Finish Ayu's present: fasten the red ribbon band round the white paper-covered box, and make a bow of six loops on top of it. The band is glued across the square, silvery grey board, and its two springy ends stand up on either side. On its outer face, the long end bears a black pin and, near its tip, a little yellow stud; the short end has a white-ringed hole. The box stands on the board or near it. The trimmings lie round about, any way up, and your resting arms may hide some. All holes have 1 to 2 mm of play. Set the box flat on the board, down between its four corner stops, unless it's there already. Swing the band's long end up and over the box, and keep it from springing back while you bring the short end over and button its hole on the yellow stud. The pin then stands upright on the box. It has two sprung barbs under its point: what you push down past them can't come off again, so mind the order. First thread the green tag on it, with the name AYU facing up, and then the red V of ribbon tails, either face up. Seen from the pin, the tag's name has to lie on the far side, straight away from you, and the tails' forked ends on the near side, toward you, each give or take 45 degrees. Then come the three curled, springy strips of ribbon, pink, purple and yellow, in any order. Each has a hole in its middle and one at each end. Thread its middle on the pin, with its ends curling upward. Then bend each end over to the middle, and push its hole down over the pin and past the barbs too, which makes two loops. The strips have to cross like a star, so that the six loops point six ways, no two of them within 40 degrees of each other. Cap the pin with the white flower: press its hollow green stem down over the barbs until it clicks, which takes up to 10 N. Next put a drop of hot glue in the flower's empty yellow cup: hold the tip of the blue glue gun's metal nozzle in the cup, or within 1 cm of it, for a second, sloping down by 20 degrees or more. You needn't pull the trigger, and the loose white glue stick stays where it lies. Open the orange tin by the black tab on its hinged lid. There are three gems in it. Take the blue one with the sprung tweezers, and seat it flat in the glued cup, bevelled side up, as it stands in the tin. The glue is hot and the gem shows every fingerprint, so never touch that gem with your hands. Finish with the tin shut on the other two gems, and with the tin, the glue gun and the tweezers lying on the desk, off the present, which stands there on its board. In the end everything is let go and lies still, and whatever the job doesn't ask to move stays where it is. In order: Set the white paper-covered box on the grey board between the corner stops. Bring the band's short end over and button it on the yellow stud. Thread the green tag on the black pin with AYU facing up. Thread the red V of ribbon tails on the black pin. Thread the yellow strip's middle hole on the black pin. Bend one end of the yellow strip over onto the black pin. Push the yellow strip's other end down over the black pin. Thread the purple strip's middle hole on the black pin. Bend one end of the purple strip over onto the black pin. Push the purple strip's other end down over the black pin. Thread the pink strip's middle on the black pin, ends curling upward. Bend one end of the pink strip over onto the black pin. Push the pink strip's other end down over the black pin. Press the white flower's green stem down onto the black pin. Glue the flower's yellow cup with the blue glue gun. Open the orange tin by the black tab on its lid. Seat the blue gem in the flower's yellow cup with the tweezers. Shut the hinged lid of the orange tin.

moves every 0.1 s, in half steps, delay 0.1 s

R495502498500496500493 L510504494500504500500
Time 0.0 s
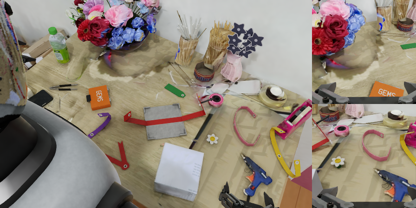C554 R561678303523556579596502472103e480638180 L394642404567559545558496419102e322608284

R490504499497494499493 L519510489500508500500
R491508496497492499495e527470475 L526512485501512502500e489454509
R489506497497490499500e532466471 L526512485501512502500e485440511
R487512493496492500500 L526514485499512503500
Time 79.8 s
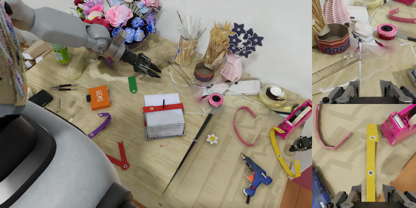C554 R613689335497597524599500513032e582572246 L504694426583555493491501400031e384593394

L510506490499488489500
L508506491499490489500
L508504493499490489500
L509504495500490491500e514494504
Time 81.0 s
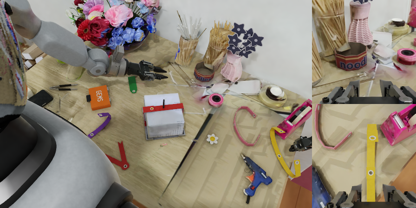C554 R613689335497597524599500513032e582572246 L510694427592536515516502401031e389594395

L507506492500492491500
L509502495500492491500
L507502496500496496500
L503502494
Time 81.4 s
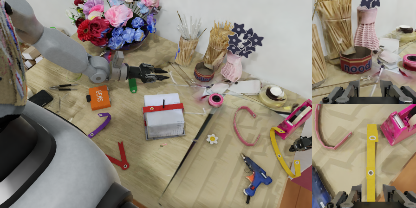C554 R613689335497597524599500513032e582572246 L512696426593531520521500402031e390597395

hold
hold
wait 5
L494500501506510510500
L488502500512520521500
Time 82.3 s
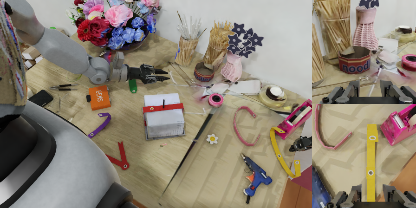C554 R613689335497597524599500513032e582572246 L512696425593533517517502402031e391595395

L486498508514524524500
L484502504514524524500
L485500506516524523500
L486502503514524524500
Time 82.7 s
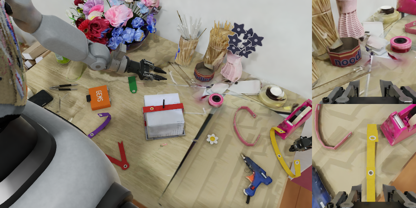C554 R613689335497597524599500513032e582572246 L509696425588548505498514401031e392587395

L485502506514524524500
L485502506514526524500
L482504508514524524500
L481502511516524523500
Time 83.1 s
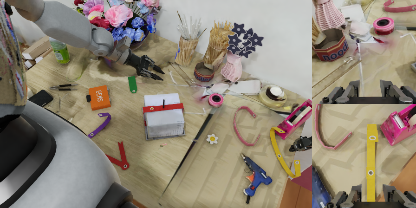C554 R613689335497597524599500513032e582572246 L506696424579561495479520404031e396581395

L475504509515526522500
L471504510515526522500
L468506513516524523500
L470504512516524523500
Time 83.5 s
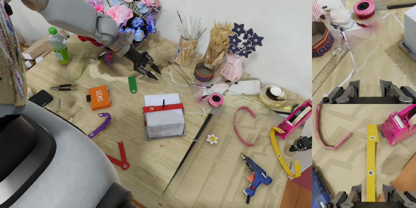C554 R613689335497597524599500513032e582572246 L501697425567574488457525413031e402575395

L471504510515524522500
L469506511515526522500
L469506511516526523500
L471504514516524523500
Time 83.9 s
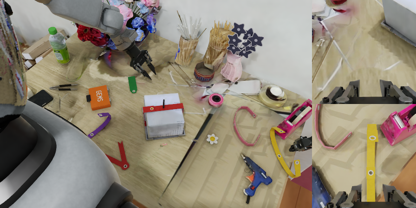C554 R613689335497597524599500513032e582572246 L494698426549586485435524428031e410569394

L471504514514524520500
L470506512513522518500
L476504511508514514500
L480504509507514512505
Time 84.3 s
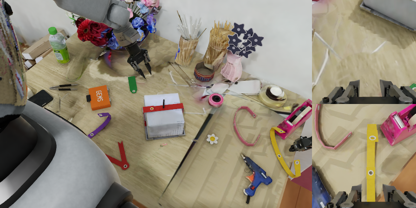C554 R613689335497597524599500513032e582572246 L489699428536592486423521440031e415566392

L474506515510514513505
L471506514510514513500
L478504510506512510500
L478506510506512510505
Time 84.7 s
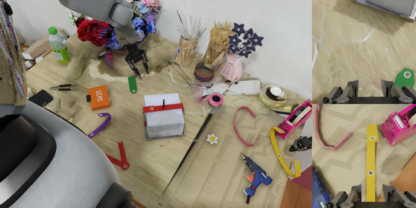C554 R613689335497597524599500513032e582572246 L483700430526596488415517450035e419565391

L476506514509514511505
L475506512507514512500
L479504512506512510500e504502500
L482506513507510508500e503504501
